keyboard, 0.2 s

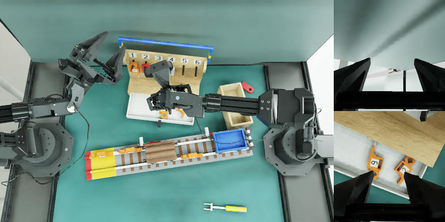R 20 892 367, 0 91 41, 94 -14 30, 46. L -136 619 414, 55 -29 78, -51 -86 4, 66. Camera 1035, 1 94 33, 100 -1 0

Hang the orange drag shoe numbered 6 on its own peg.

R> a5 f19 s7 e4 j3 L> a3 r26 s1 i1 l4 z2
